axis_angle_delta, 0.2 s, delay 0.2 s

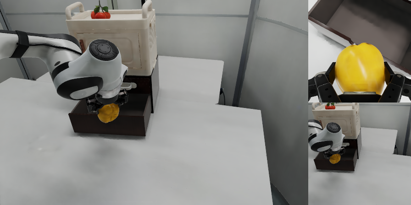R 668 -100 184, 35 38 -86, 74 -68 0, 77. Camera 144 -566 662, 74 38 -56, 43 -90 -5

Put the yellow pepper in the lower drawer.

position: 9.8 7.0 -2.1; rotation: 0.00 0.04 -1.00 28.8; gripper: 3.7
